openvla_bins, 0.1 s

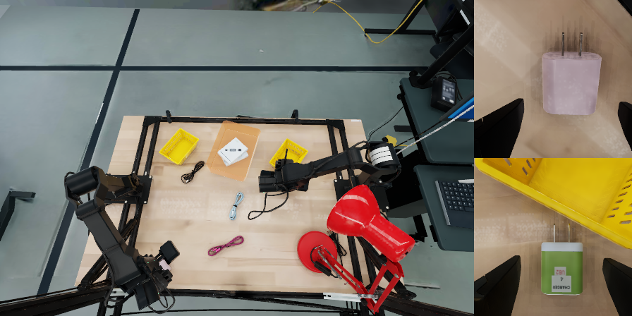R 186 92 926, 6 3 100, 99 12 -6, 56. L -283 388 791, 0 42 91, -76 59 -27, 65. Camera 928, 0 -42 -91

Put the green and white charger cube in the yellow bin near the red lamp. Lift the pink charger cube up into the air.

128 130 133 128 128 128 180 129 131 133 128 128 128 211
